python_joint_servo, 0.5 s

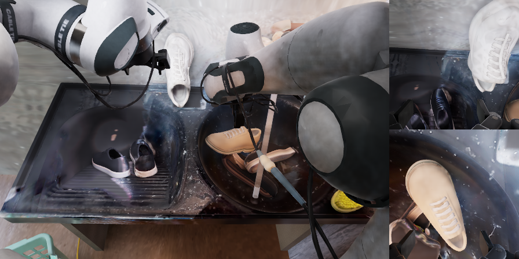R joints 17 14 -6 -121 -6 136 -78, 571 -156 30, 3 -8 -100, 100 4 3, 89. L joints -35 -13 21 -131 19 141 -29, 569 137 231, 43 3 -90, 4 -100 -1, 89. Camera -2 7 707, 61 -2 -79, -1 -100 2
right.servo_j([0.301, 0.249, -0.108, -2.109, -0.097, 2.369, -1.356])
right.gripper.move(0.089)
left.servo_j([-0.610, -0.231, 0.363, -2.282, 0.337, 2.459, -0.503])
left.gripper.move(0.089)

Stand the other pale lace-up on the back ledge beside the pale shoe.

right.servo_j([0.236, 0.397, -0.062, -1.945, -0.076, 2.213, -1.706])
